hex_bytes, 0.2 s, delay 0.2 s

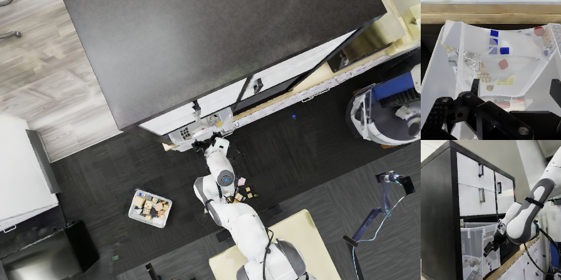R -32 1215 118, -26 77 58, -91 -1 -41, 88. Camera 1383, 0 100 7, 100 0 0

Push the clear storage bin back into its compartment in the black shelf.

7D5800821800800800000
